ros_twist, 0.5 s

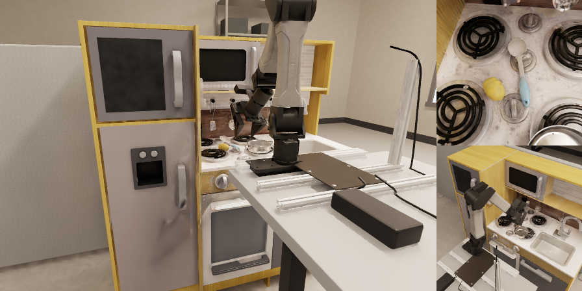R 336 -32 88, 61 22 -76, 20 -97 -12, 72. Camera -551 358 328, 91 -29 -28, -30 -95 0

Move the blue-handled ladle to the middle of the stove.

twist: {linear: {x: 0.000, y: 0.000, z: 0.001}, angular: {x: 0.00, y: 0.00, z: 0.00}}
gripper: {position: 0.074}
